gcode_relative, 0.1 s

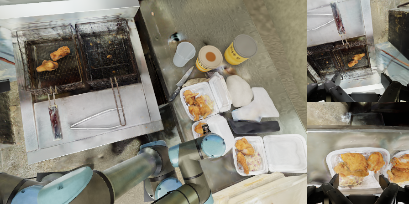R 206 -479 116, 12 -40 -91, 97 26 1, 88. L 371 313 408, 46 3 -89, 0 100 3, 87. Camera 174 -62 965, 24 -17 -96, -4 -99 16

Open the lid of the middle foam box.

T1 G91 G1 X3.0 Y-10.7 Z16.6
